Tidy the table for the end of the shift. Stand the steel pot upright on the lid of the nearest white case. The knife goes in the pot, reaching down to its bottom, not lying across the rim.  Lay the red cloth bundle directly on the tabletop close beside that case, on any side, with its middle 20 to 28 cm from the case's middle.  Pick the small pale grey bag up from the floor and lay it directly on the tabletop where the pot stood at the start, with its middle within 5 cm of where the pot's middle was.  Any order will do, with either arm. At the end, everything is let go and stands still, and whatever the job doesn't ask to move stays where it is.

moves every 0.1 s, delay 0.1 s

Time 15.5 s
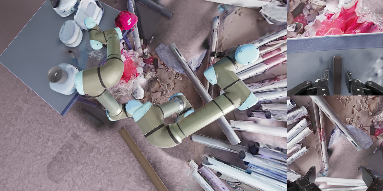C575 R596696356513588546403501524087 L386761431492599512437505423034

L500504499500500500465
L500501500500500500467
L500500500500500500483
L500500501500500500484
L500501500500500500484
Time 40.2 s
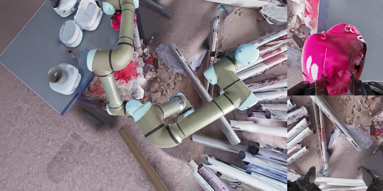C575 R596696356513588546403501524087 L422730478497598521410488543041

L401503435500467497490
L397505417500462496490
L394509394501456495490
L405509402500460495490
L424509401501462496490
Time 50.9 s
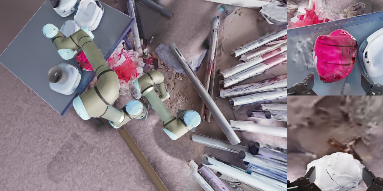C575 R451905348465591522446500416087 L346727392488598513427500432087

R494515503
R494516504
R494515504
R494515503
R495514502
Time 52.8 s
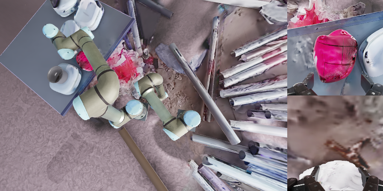C575 R448914350464591522447499415074 L346727392488598513427500432087

R500497501501500500460
R499498501501500500460
R499499500500500500460
hold
hold
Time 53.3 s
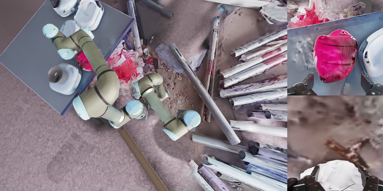C575 R448913350465591522447500415074 L346727392488598513427500432087

hold
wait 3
R505497499
R510494498
R515492497
R515492497
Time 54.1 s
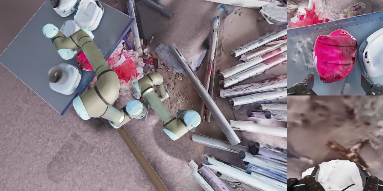C575 R450912350465591523447500416073 L346727392488598513427500432087

R515492497500500500460
R515492497500500500460
R511494498500500500460
R511493498500500500460
R510491498
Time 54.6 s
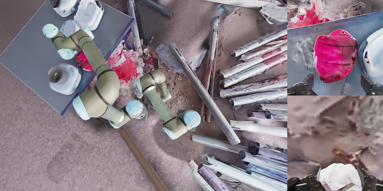C575 R456908348465591523446500416070 L346727392488598513427500432087

R513489497
R512489498
R512489498
R512488498
R512488498
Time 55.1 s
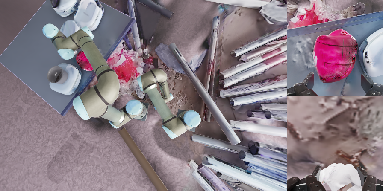C575 R461904347465591523446500416070 L346727392488598513427500432087

R510490498
R509490499
R509489499
R511487499
R511487499
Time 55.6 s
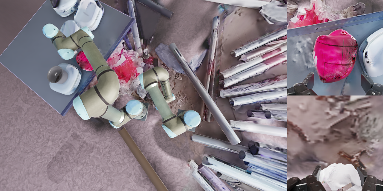C575 R465899347465591523446500416070 L346727392488598513427500432087

R510486499
R510486499
R510486498
R509490499
R505494499
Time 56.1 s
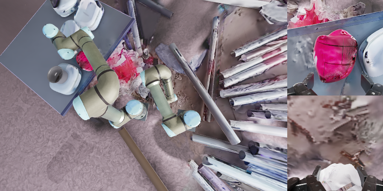C575 R470892346465591523446500416070 L346727392488598513427500432087

R502498500
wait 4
R500499502
R499496509
R497490520
R496484532
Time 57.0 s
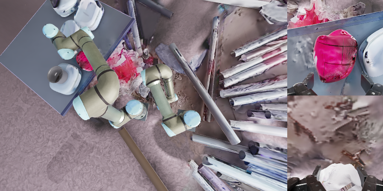C575 R470891348465591523446500416069 L346727392488598513427500432087

R496476543500500501490
R497469551
R498461559
R501453564500499501490
R505444568500499502490
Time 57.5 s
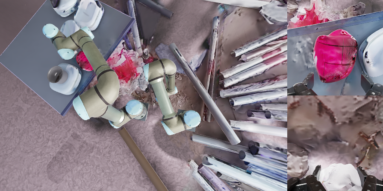C575 R469878369464591522447499415069 L346727392488598513427500432087

R510435570
R514427570501500502490
R519419568
R524412563501500502490
R528405557501500502490
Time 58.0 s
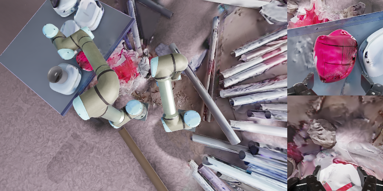C575 R474847399461589522447498415069 L346727392488598513427500432087

R532400549502500503490
R535397540502500503490
R537395531502500502490
R537396522502500502490
R536398512503500502490
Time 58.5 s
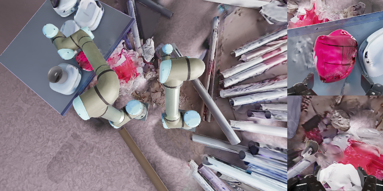C575 R489802418458587524447498415069 L346727392488598513427500432087

R535403503502500502490
R533408496502500502490
R530415490502500502490
R526424486503500502490
R521434483
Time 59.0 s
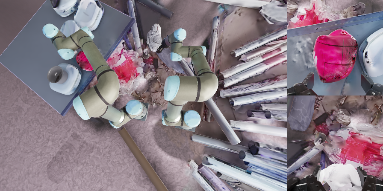C575 R503764419455586526447498415069 L346727392488598513427500432087

R517445484
R513456485501500501490
R509467488
R505480492
R502491497
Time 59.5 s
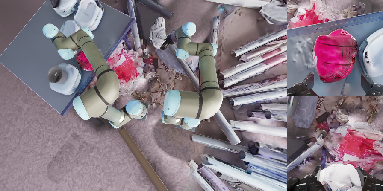C575 R511739411454584528447499415069 L346727392488598513427500432087

R501498500
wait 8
R497499503
R489498511499500499490
R475496522498500498490
R460496533496499497490
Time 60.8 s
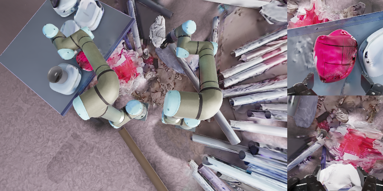C575 R509737413454584528447500415069 L346727392488598513427500432087

R444496540495499497490
R429498544495499496490
R414502544495500495490
R400507540496500494490
R390512532496500494490
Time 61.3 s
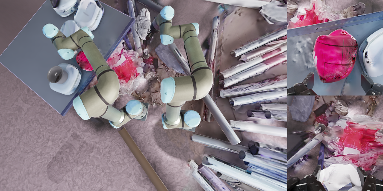C575 R480736431459589522448497415069 L346727392488598513427500432087

R383516522498500495490
R383520511498500496490
R387522501499501496490
R397523492499501496490
R412521487500501497490
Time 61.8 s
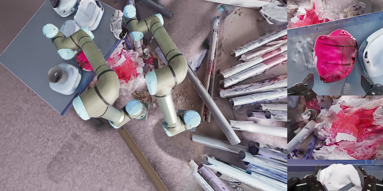C575 R433742439465592519448498415069 L346727392488598513427500432087

R433518486
R458512490
R482506495
R496503498
hold
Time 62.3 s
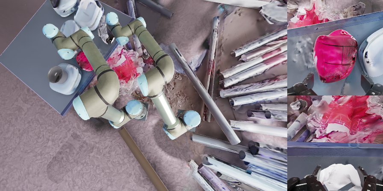C575 R406748434468593520447500415069 L346727392488598513427500432087

hold
hold
hold
R500510500
R499529500
R500537500
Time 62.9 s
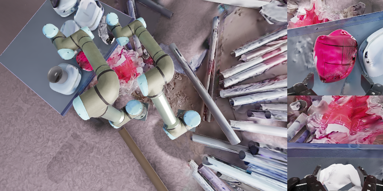C575 R406750434468593520447500415069 L346727392488598513427500432087

R500528499
R500511499
R500503500
R500502500
R500502500
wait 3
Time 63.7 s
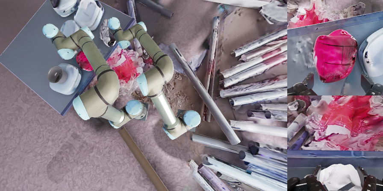C575 R406758434468593520447500415069 L346727392488598513427500432087

hold
hold
hold
hold
hold
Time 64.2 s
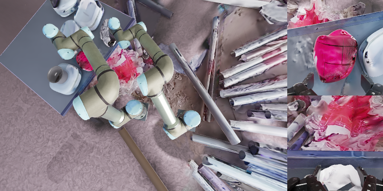C575 R406758434468593520447500415069 L346727392488598513427500432087

R499501500500500499519
R499502500500500499519
R500496499500500499519
R502488499500500500514
R503481498
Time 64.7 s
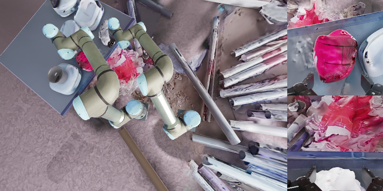C575 R406759434469593519447500415086 L346727392488598513427500432087

R502477499
R503478499
R503478500
R503479499
R502481500
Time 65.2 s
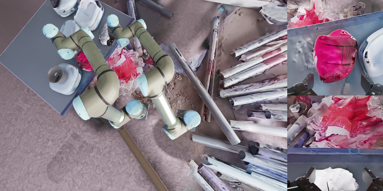C575 R407751433469593519447500415088 L346727392488598513427500432087

R502481499
R502480499
R503478499
R503478499
R503478499
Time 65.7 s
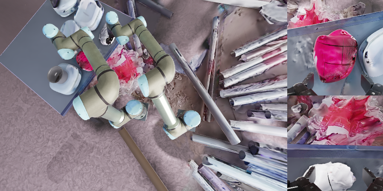C575 R408745432469593519447500415088 L346727392488598513427500432087

R503479499
R503479499
R502481500
R501487500
R500492500
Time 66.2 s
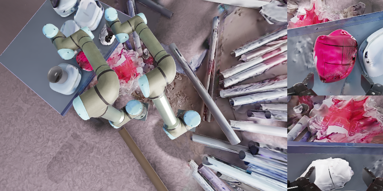C575 R409738431469593519447500415088 L346727392488598513427500432087

R501497500
R500496500
R500496500
R500496500
R500497500
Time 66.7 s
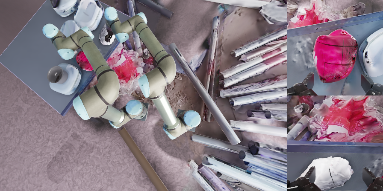C575 R409737431469593519447500415088 L346727392488598513427500432087

hold
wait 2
R497504503501502499500
R493509505501505499500
R490513506501508499500
R489516505500508499500
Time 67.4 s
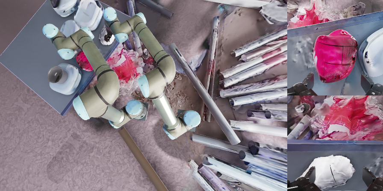C575 R408737433470593522444501417088 L346727392488598513427500432087

R490514505500507499500
R489515505501507499500
R490515505501507499500
R489516505501508499500
R489515506500507499500
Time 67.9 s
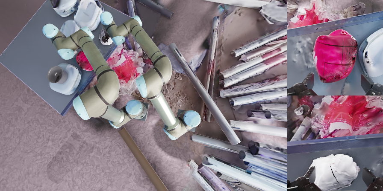C575 R403742435474593526435503424088 L346727392488598513427500432087

R489514505500507499500
R490514505500507499500
R490515504501508499500
R490516505501508499500
R489516505501507499500
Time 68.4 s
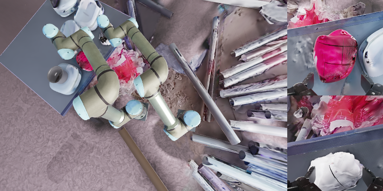C575 R399747437478593530426505433088 L346727392488598513427500432087

R490515505500507499500
R492517504500504499500
R495518504
R496520505
R497520505
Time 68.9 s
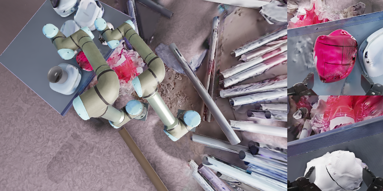C575 R396753440481593533422506438088 L346727392488598513427500432087

R496520505
R497518505
R497518505
R498511503499500500487
R499507501499500500487
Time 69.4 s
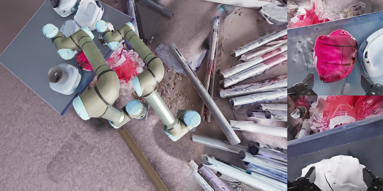C575 R394760442481593532422506438087 L346727392488598513427500432087

R500504500500500500487
R501505500
R501504500
hold
hold
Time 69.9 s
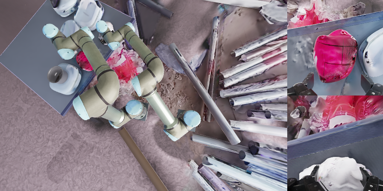C575 R394761442481593532422506438075 L346727392488598513427500432087

hold
hold
hold
R500500499499500500482
R500499499499500500482
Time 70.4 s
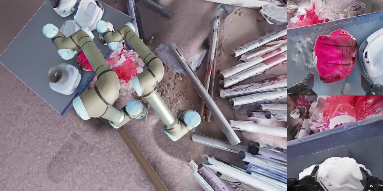C575 R394761442481593533422506438075 L346727392488598513427500432087

R501498498499500500465
R501497499500500500466
R501497499500500500460
R500497500500500500460
R500497500500500500460
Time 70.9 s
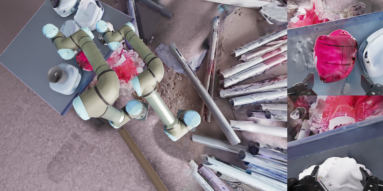C575 R394761442481593532422505438074 L346727392488598513427500432087

R500497501
hold
hold
hold
hold
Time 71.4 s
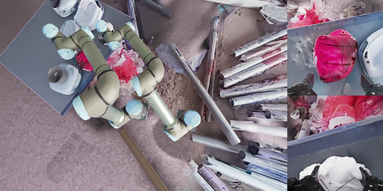C575 R394760442481593532422505438074 L346727392488598513427500432087

hold
R503499495
R505497490
R507494486
R506492488
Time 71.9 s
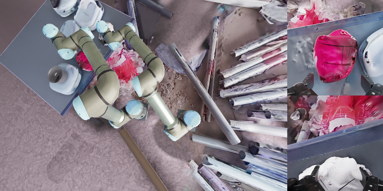C575 R396760440481593531422505438074 L346727392488598513427500432087

R505493488
R504494490
R503495491
R503496492
R503498492
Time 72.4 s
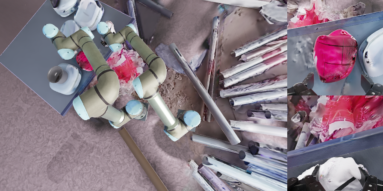C575 R398758436481593532422505438071 L346727392488598513427500432087

R503499492
R502499493
R502499493
R502499493
R502500493
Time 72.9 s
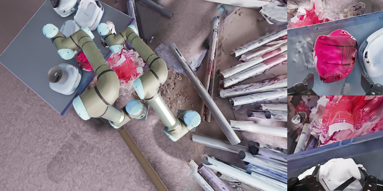C575 R399758433481593532422505438071 L346727392488598513427500432087

R502500494
R502500494
R502500495
R502500495
R501500496
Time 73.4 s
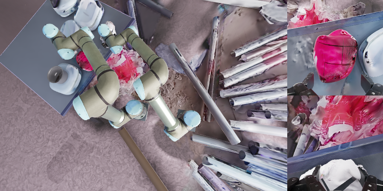C575 R400757431481593532422505438071 L346727392488598513427500432087

R501500495
R501500496
R501500495
R501500496
R501500496
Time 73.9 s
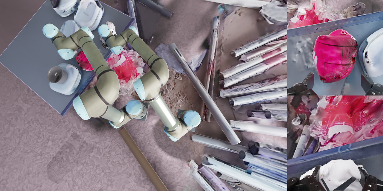C575 R401757430481593532422505438071 L346727392488598513427500432087

R501500496
R501500495
R501500495
R501500496
R500500497
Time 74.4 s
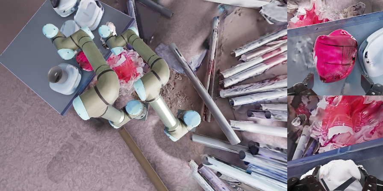C575 R402757429481593532422505438071 L346727392488598513427500432087

R500500498
R500500498
R500500498
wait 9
R497500494496501496490
R495501489491501493490
R492503486487501490490
R493503487487501490490
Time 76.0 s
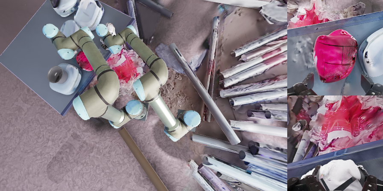C575 R401757426487596526422506438071 L346727392488598513427500432087

R494503491491501494514
R498502496496501497509
R500502499500500500509
hold
hold
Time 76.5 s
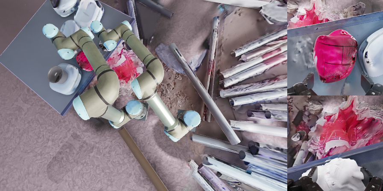C575 R400759424494599516421505438080 L346727392488598513427500432087

R499496500
R499497500
hold
hold
hold
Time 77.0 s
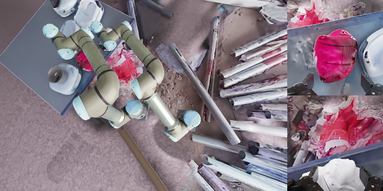C575 R399758424494598517422506438079 L346727392488598513427500432087

hold
hold
R500500500500500500508
R500500500500500500508
R500500500500500500508
